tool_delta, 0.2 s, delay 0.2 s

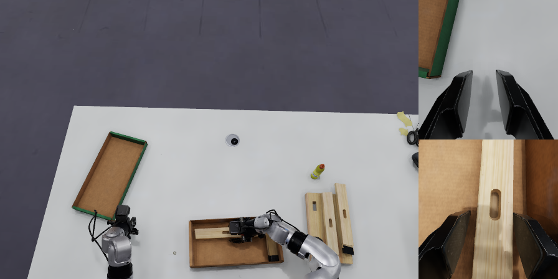R 55 1113 198, -64 77 -2, -5 -1 100, 43. L -286 1069 237, 3 84 54, 100 0 -6, 24. Camera 1137, -2 89 45, 100 2 0

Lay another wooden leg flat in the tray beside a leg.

R536514446493491504499 L500500500500500500499
